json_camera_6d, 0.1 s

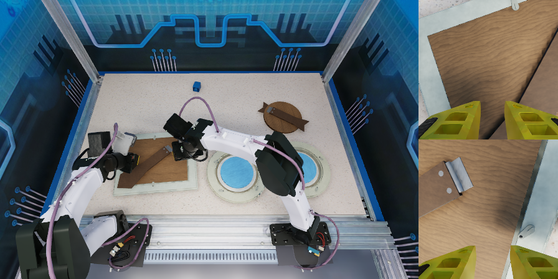R -100 59 865, -30 32 90, 92 -15 36, 28. L -295 68 857, 17 -5 98, 96 24 -16, 20. Camera 844, 0 -50 -87
{"right": {"position": [-0.100, 0.059, 0.865], "rotation": [-0.248, -0.936, 0.248, 0.921, -0.148, 0.361], "gripper": 0.028}, "left": {"position": [-0.295, 0.068, 0.857], "rotation": [0.225, -0.970, -0.089, 0.959, 0.237, -0.156], "gripper": 0.020}}

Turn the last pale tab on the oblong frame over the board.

{"right": {"position": [-0.091, 0.052, 0.860], "rotation": [-0.050, -0.918, 0.394, 0.979, 0.032, 0.200], "gripper": 0.028}, "left": {"position": [-0.294, 0.068, 0.857], "rotation": [0.225, -0.970, -0.090, 0.959, 0.237, -0.157], "gripper": 0.020}}
